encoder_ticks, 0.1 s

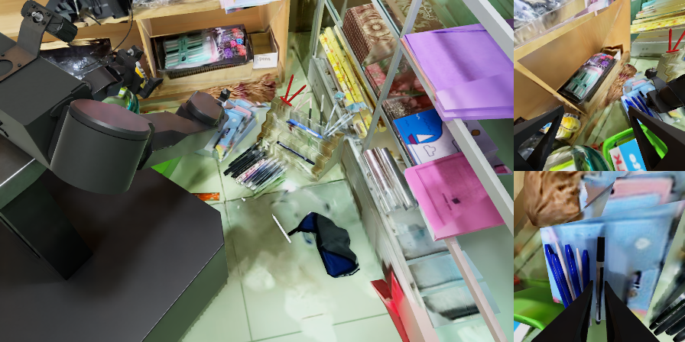R joints -46 -13 77 -16 -79 -15 32, 511 65 72, 26 23 -94, 14 -97 -20, 17. L joints -5 -12 -5 105 -6 -2 -33, 435 230 291, 92 1 -39, -12 -94 -30, 99. Camera -190 -631 1181, 47 34 -81, 59 -81 0
1528,1900,2924,1861,1145,1873,2416,17,1994,1910,1988,3243,1983,2020,1676,99

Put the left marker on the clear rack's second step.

1529,1905,2922,1855,1143,1869,2416,4,1994,1910,1988,3243,1983,2020,1676,99
